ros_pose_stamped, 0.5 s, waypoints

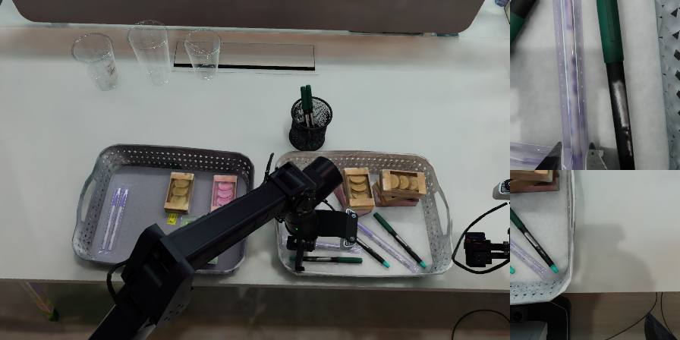R 272 -390 190, 42 0 -91, 0 -100 0, 86. L 329 -107 21, -5 -27 -96, -99 15 1, 18. Camera 16 5 870, 49 0 -87, 3 -100 1
right_pose: {position: {x: 0.2719, y: -0.3903, z: 0.1900}, orientation: {x: -0.977, y: -0.001, z: -0.213, w: 0.002}}
right_gripper: {position: 0.0863}
left_pose: {position: {x: 0.3286, y: -0.1067, z: 0.0211}, orientation: {x: 0.646, y: -0.751, z: 0.086, w: 0.106}}
left_gripper: {position: 0.0184}

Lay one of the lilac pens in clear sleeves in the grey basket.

right_pose: {position: {x: 0.2719, y: -0.3901, z: 0.1901}, orientation: {x: -0.977, y: -0.001, z: -0.213, w: 0.002}}
right_gripper: {position: 0.0875}
left_pose: {position: {x: 0.3275, y: -0.1064, z: 0.0140}, orientation: {x: 0.647, y: -0.751, z: 0.083, w: 0.104}}
left_gripper: {position: 0.0023}
